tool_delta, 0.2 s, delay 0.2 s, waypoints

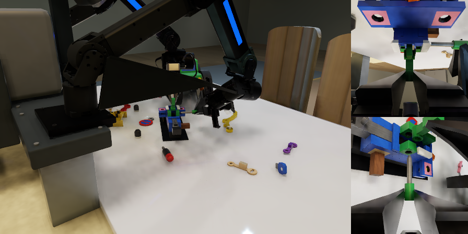R 72 307 815, -57 61 56, -8 -71 70, 13. L -8 266 805, 8 61 -79, 99 1 11, 11. Camera 383, 0 37 93, 100 0 0

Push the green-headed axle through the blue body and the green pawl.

R500500500500500501487 L502501502499500501489
